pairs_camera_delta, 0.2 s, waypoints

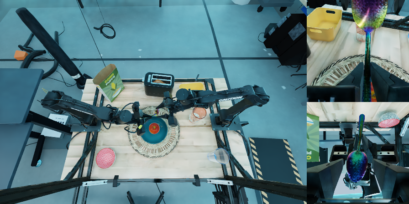R 27 58 702, -86 31 41, 10 88 -46, 47. L -21 91 746, 88 1 48, 24 86 -46, 7. Camera 933, -1 -42 -91

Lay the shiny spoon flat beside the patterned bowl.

R: position x=+11 y=-4 z=-3 rotation rx=+0.1 ry=+0.1 rz=+0.0 grip=+9 | L: position x=-7 y=+4 z=+2 rotation rx=+0.0 ry=-1.0 rz=+1.0 grip=-7
